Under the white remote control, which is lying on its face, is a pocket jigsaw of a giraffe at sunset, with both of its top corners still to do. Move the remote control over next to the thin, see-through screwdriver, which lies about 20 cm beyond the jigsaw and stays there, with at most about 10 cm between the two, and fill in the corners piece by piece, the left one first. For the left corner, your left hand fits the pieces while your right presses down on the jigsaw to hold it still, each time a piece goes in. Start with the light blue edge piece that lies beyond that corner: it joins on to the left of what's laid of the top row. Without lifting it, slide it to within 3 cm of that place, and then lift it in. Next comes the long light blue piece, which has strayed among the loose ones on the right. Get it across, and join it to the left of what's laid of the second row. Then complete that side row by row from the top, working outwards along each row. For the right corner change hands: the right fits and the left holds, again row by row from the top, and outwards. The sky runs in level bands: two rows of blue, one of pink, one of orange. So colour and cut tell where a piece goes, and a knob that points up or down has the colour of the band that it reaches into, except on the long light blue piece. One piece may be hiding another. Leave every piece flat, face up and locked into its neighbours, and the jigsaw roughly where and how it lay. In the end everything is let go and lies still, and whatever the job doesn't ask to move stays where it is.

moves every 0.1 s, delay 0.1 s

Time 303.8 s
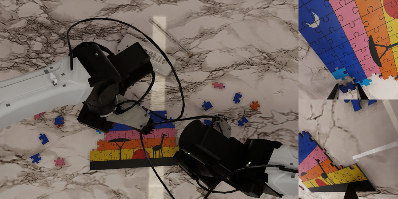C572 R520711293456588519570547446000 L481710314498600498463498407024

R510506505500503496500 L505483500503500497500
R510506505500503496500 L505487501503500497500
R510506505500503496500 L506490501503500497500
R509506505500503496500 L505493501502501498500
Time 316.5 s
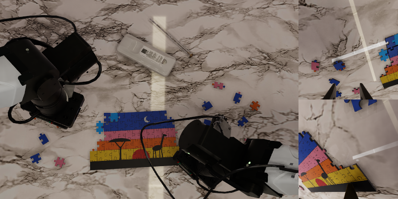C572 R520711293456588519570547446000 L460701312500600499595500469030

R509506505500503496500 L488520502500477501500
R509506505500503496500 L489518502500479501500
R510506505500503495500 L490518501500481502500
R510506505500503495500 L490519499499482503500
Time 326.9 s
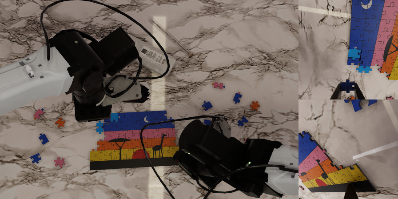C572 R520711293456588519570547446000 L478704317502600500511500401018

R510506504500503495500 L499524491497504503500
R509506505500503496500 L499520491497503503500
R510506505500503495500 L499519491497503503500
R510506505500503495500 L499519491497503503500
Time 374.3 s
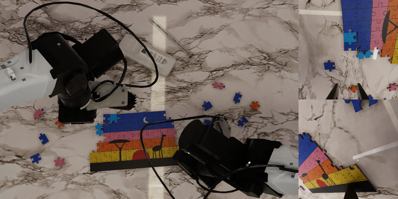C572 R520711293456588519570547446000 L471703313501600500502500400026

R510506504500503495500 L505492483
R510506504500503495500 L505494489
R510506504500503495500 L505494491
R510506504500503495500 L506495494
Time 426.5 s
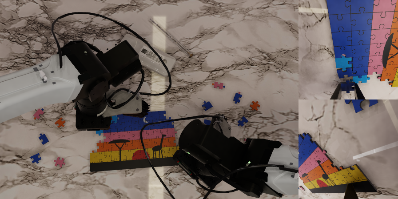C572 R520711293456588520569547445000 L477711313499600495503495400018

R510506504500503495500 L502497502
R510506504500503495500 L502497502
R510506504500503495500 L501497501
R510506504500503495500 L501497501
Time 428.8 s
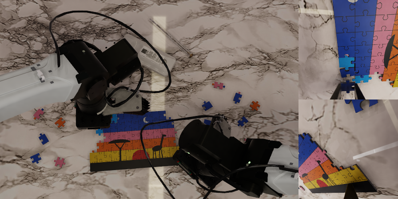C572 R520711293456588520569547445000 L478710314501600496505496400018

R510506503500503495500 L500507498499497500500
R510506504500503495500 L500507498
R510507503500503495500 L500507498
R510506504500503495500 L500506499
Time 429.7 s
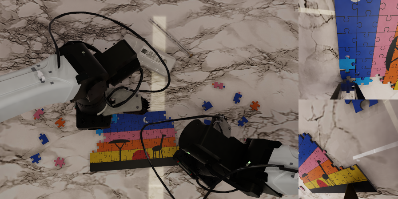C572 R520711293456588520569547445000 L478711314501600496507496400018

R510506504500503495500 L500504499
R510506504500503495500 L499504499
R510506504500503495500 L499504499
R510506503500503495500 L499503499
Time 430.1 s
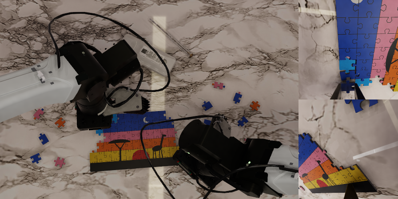C572 R520711293456588520569547445000 L478711314501600496508496400018

R510506503500503495500 L499503500
R510506504500503495500 L499503500
R510506504500503495500 L499503500
R510506504500503495500 L500502500
R510506504500503495500 L500502500
R510506504500503495500
R510506503500503495500
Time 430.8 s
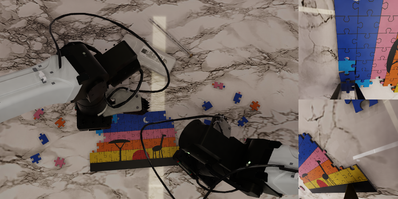C572 R520711293456588520569547445000 L478712313501600496508496400018

R510506504500503495500
R510506504500503495500 L501500499
R510506504500503495500 L503500498
R510506503500503495500 L503500497
R510506503500503495500 L504500497
R510506504500503495500 L503500497
R510506504500503495500 L503500498
R510506504500503495500 L502500498
R510506503500503495500 L502500498
R510506503500503495500 L502500498
R510506504500503495500 L502500499
R510506504500503495500 L502500499
R510506504500503495500 L502500499
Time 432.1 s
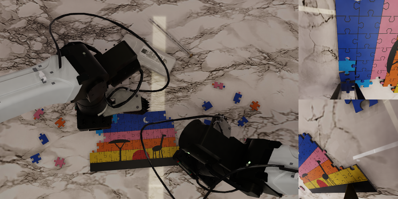C572 R520711293456588520569547445000 L478712313501600495509495401018

R510506504500503495500 L502500499
R510506504500503495500 L502500499
R510506503500503495500 L502500499
R510506504500503495500 L502500499
R510506504500503495500
R510506504500503495500
R510506504500503495500
R510506504500503495500
R510506503500503495500
R510506504500503495500
R510506504500503495500
R510506504500503495500
R510506504500503495500
R510506504500503495500 L500499501
R510506504500503495500 L499499501
R510506503500503495500 L499498501500500500514
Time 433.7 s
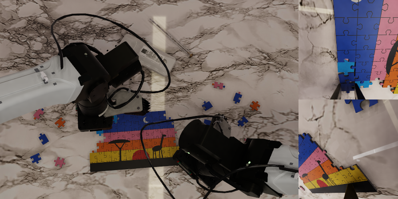C572 R520711293456588520569547445000 L478712313500600496508496400018

R510506503500503495500 L499496501500500500509
R510506504500503495500 L499496500500500500506
R510506504500503495500 L498496501
R510507503500503495500 L498485502
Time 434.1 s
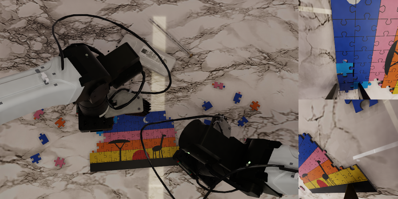C572 R520711293456588520569547445000 L478712313500600496508496400028

R510506504500503495500 L498474502
R510506504500503495500 L497466502
R510506504500503495500 L495461501
R510506503500503495500 L491466499
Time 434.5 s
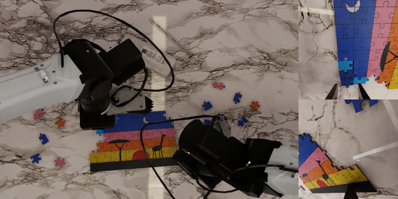C572 R520711293456588520569547445000 L480708313500600495508495400028

R510506504500503495500 L490469498
R510506504500503495500 L492477500
R510506504500503495500 L495482502
R510506503500503495500 L497487504502499498500
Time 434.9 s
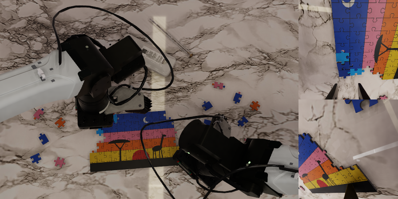C572 R520711293456588520569547445000 L478706312498600494508494400028

R510506504500503495500 L498489504503499497500
R510506504500503495500 L498492505503499497500
R510506503500503495500 L498495505503499497500
R510506503500503495500 L497495504502499498500
R510506504500503495500 L496495503
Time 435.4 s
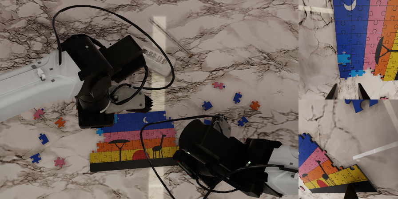C572 R520711293456588520569547445000 L479706313500600495508495400028

R510506503500503495500 L494495502
R510506503500503495500 L494495502
R510506504500503495500 L494495501
R510506504500503495500 L494495501
R510506504500503495500 L494495501
R510506504500503495500 L495494502
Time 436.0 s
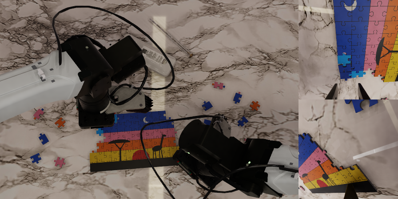C572 R520711293456588520569547445000 L478707312499600494508494400028

R510506503500503495500 L498492503
R510506503500503495500 L499494503
R510506503500503495500 L499497502
R510506504500503495500 L499500501
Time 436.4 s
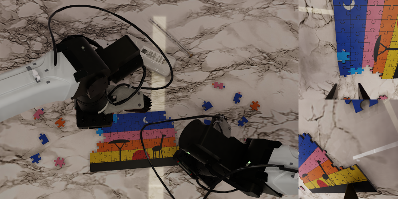C572 R520711293456588520569547445000 L479704312501600496508496400028

R510506504500503495500 L498502501
R510506504500503495500 L498502501
R510506503500503495500 L498501501
R510506503500503495500 L499501501
R510506504500503495500
R510506504500503495500
R510506503500503495500
R510506503500503495500 L493496498500505500500
R510506504500503495500 L486490495500510500500
R510506504500503495500 L473490489500518500500
R510506504500503495500 L465490485501525500500
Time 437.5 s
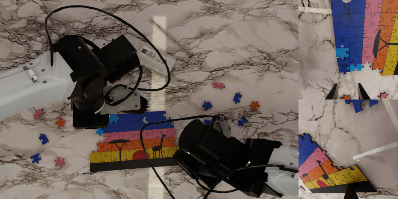C572 R520711293456588520569547445000 L475704311500600495503495400028

R510506504500503495500 L459493481501530500500
R510506503500503495500 L459497482501533500500
R510506503500503495500 L473499490501525500500
R510506504500503495500 L473500491501526500500
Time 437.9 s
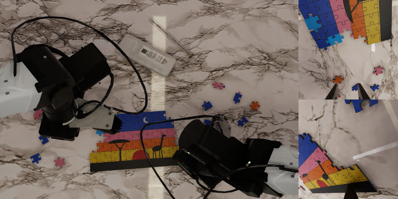C572 R520711293456588520569547445000 L461701305499600494479494403028

R510506504500503495500 L472500491502527500500
R510506503500503495500 L474502490501522501500
R510506503500503495500 L477499493502524500500
R510506504500503495500 L481499497502527500500
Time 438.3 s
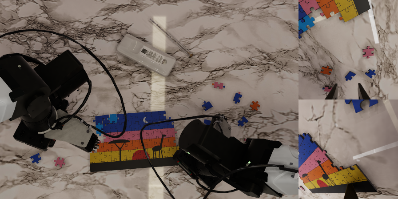C572 R520711293456588520569547445000 L454701302499600495460495408028

R510506503500503495500 L482509498501529501500
R510506503500503495500 L486514501500528502500
R510507503500503495500 L492517504500525501500
R510506504500503495500 L496517505501524501500
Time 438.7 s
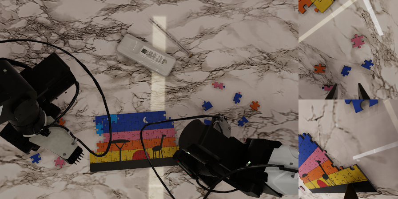C572 R520711293456588520569547445000 L450703301499600496440496420028

R510506504500503495500 L496518503500521502500
R510506504500503495500 L496517502500520503500
R510506503500503495500 L496517502499518503500
R510506503500503495500 L496515501499514503500
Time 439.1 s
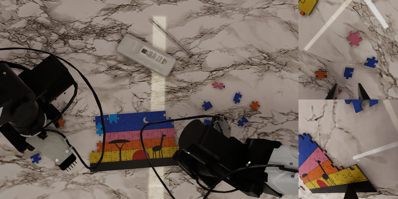C572 R520711293456588520569547445000 L449706302499600497427498432028

R510506504500503495500 L496516500499515503500
R510506503500503495500 L496516499499516504500
R510506503500503495500 L496515499498513504500
R510506504500503495500 L496513499498510504500
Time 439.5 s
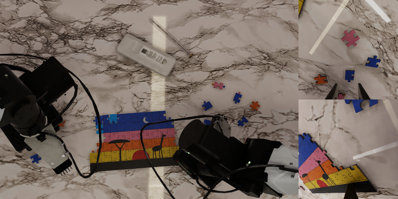C572 R520711293456588520569547445000 L449708303499600498420498441028

R510506504500503495500 L496510498498506504500
R510507503500503495500 L496509498498504504500
R510506503500503495500 L495509497498503504500
R510506504500503495500 L496509497498503504500
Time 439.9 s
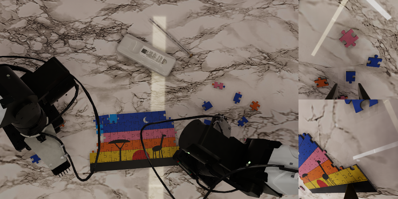C572 R520711293456588520569547445000 L449708303499600498418498443028

R510506504500503495500 L496507497498502503500
R510507503500503495500 L498504498
R510506504500503495500 L499501499
R510506504500503495500
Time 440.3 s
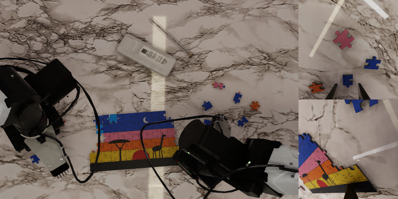C572 R520711293456588520569547445000 L448710303497600497417495445028

R510506504500503495500
R510506503500503495500
R510506503500503495500
R510506503500503495500
R510506504500503495500 L500503499
R510506503500503495500 L501505498
R510506503500503495500 L501507498
R510506504500503495500 L502507500
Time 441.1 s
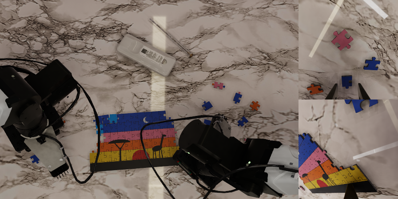C572 R520711293456588520569547445000 L448711302496600496417494445028

R510506504500503495500 L502506501
R510507503500503495500 L502504502
R510506503500503495500 L502503501
R510506504500503495500 L502502501
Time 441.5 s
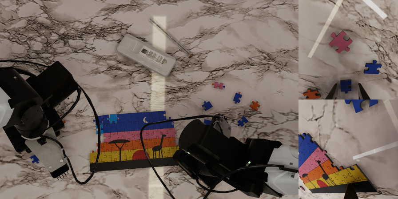C572 R520711293456588520569547445000 L448712302495600496417494445028

R510506503500503495500 L502502501
R510506503500503495500 L502502501
R510507503500503495500 L502502501
R510506503500503495500 L502502501
R510506503500503495500 L502502501
R510506503500503495500 L502502501
R510506504500503495500 L502502501
R510506504500503495500 L502502501
R510506503500503495500 L502502501
R510506503500503495500 L502502501
R510506503500503495500 L502502501
R510507503500503495500 L501500501501500499495
R510506503500503495500 L500499500501500499495
R510506503500503495500 L500499500501500500495
R510506503500503495500 L499499499500500500495
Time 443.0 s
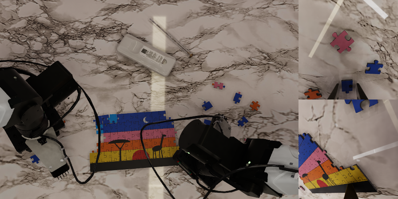C572 R520711293456588520569547445000 L448713302496600496417494445023

R510506503500503495500 L499496499500500500495
R510506504500503495500 L499493499500500500495
R510506503500503495500 L499493499500500500495
R510506503500503495500 L499493499500500500495
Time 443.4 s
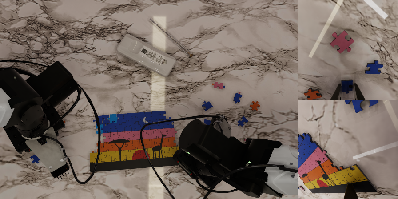C572 R520711293456588520569547445000 L448713302496600496417494445015

R510506504500503495500 L500493500501500500495
R510506504500503495500 L500493500501500499495
R510506503500503495500 L501483501501500499495
R510506503500503495500 L502472501501500499495
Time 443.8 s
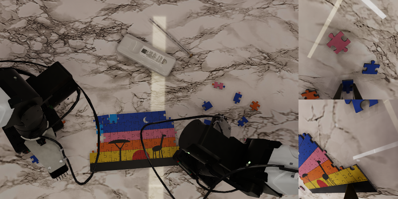C572 R520711293456588520569547445000 L447712302495600495417493445013

R510506503500503495500 L503474502503477499508
R510506504500503495500 L504480504504453500500
R510506504500503495500 L503490502504432501500
R510506503500503495500 L503494502504421502500
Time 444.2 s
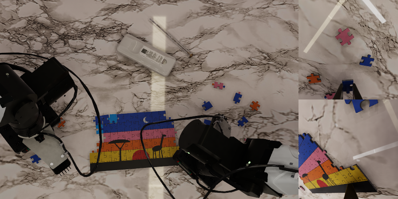C572 R520711293456588520569547445000 L447707301495600496435493424013

R510506503500503495500 L504495504505415502500
R510506503500503495500 L505495505505412502500
R510506503500503495500 L506495505506411502500
R510507503500503495500 L506495506506410502500
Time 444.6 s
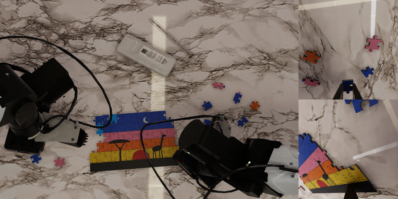C572 R520711293456588520569547445000 L446707301493600495506495400013

R510506504500503495500 L511485509505428500500
R510506503500503495500 L516475512504447499500
R510506503500503495500 L526477517503459497500
R510506504500503495500 L530485519502465496500
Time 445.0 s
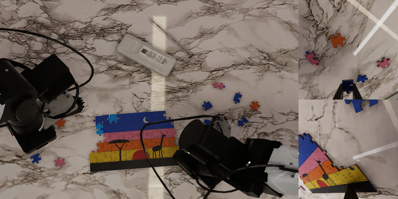C572 R520711293456588520569547445000 L449701304495600497560500420013

R510506503500503495500 L533497516500466497500
R510506503500503495500 L535503513498467497500
R510506503500503495500 L539502513499467496500
R510506503500503495500 L542499514500468495500
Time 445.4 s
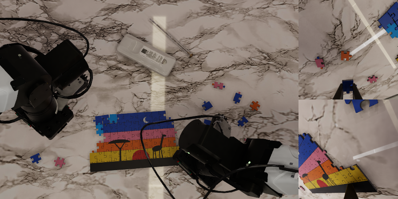C572 R520711293456588520569547445000 L457701308496600496581501441013

R510506503500503495500 L542499514500468495500
R510507503500503495500 L543500513500468495500
R510507503500503495500 L538501509500467495500
R510506503500503495500 L533501506500467495500
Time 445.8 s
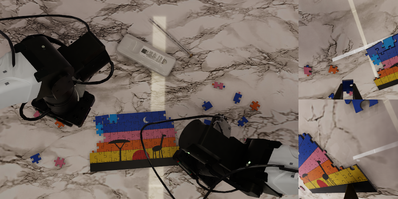C572 R520711293456588520569547445000 L468701313500600497594499465013

R510506504500503495500 L525508503501468495500
R510506504500503495500 L521513503502471495500
R510506503500503495500 L518517503502475495500
R510506503500503495500 L514520503501480496500
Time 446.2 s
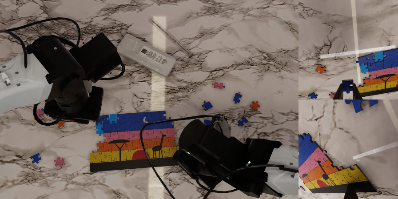C572 R520711293456588520569547445000 L472701313503600499600497491013

R510507503500503495500 L510521502501484497500
R510506503500503495500 L509520503501487497500
R510506503500503495500 L508519503501489497500
R510506503500503495500 L509516503501492497500
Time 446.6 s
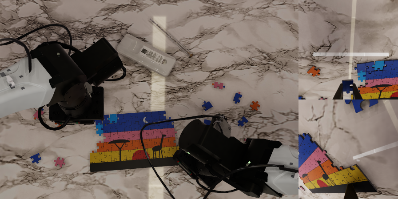C572 R520711293456588520569547445000 L472705313503600499600497504013

R510506503500503495500 L508516503501494497500
R510506503500503495500 L507517502500496498500
R510506504500503495500 L506516502500497498500
R510506503500503495500 L506513501
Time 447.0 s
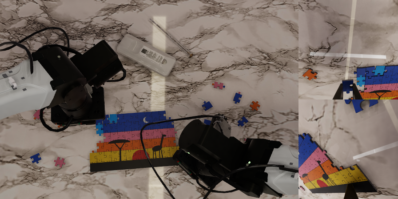C572 R520711293456588520569547445000 L472707313504600500600496507013

R510506503500503495500 L506511501
R510506503500503495500 L506509501
R510506503500503495500 L505509501
R510507503500503495500 L505509501
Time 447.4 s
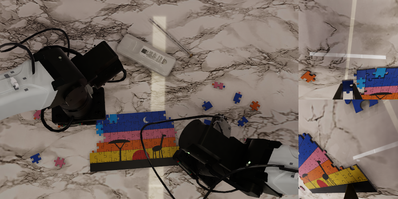C572 R520711293456588520569547445000 L472708313504600500600496508013

R510506503500503495500 L504508501
R510506503500503495500 L503506500
R510506503500503495500 L503503500
R510506503500503495500 L502500499
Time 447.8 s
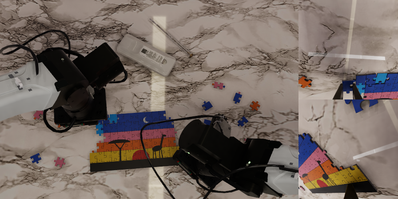C572 R520711293456588520569547445000 L473710314505600500599495509013

R510506503500503495500
R510506504500503495500
R510506503500503495500
R510506503500503495500
R510506503500503495500
R510506503500503495500
R510506504500503495500 L501501499
R510507503500503495500 L502503498
R510506503500503495500 L502504498
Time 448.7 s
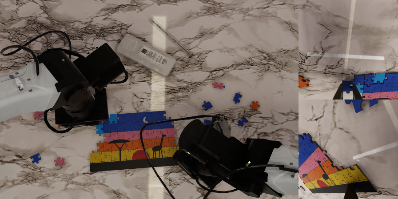C572 R520711293456588520569547445000 L474710313506600500599494509013

R510506503500503495500 L501505499
R510506503500503495500 L500506500
R510506503500503495500 L499505501
R510506503500503495500 L499505501
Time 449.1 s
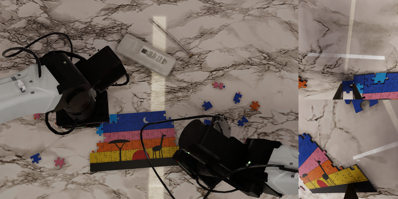C572 R520711293456588520569547445000 L474711313505600500599495509013

R510506503500503495500 L500503501
R510506503500503495500 L500503501
R510506503500503495500 L500502501
R510506503500503495500 L500502501
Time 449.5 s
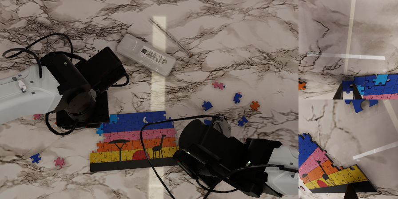C572 R520711293456588520569547445000 L474712313505600500599495509013

R510506503500503495500
R510506503500503495500
R510506503500503495500
R510506503500503495500
R510506503500503495500
R510506503500503495500
R510506503500503495500
R510506503500503495500
R510506503500503495500
R510506503500503495500
R510506503500503495500 L500498500
R510506503500503495500 L500495500
R510506503500503495500 L500495500
R510506503500503495500 L500495500
R510506503500503495500 L500484500
R510507503500503495500 L501473500
R510506503500503495500 L500465500
R510506503500503495500 L500458500
R510506503500503495500 L502469502502501498500
R510506503500503495500 L502480502503501497500
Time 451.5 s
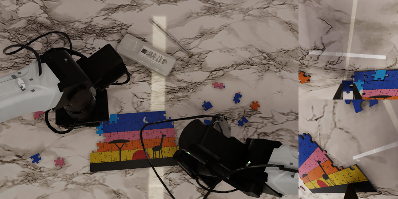C572 R520711293456588520569547445000 L473708312503600498600497509013

R510506503500503495500 L503489503503501497500
R510507503500503495500 L503493503503501497500
R510506503500503495500 L503496503503501497500
R510506503500503495500 L501499503503501497500
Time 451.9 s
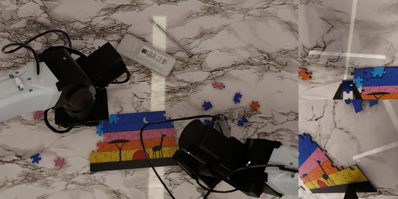C572 R520711293456588520569547445000 L474708313504600499600496509013

R510506503500503495500 L501501503502501498500
R510506503500503495500 L501498503502501498500
R510506503500503495500 L502498504502501498500
R510506503500503495500 L500501503
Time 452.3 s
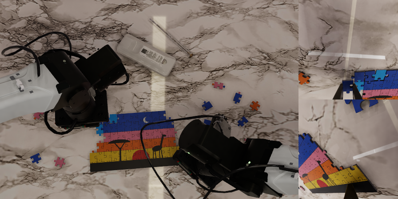C572 R520711293456588520569547445000 L474710313505600500599495509013

R510506503500503495500 L500501502
R510506503500503495500 L499500502
R510506503500503495500 L500498502
R510507503500503495500 L499498502
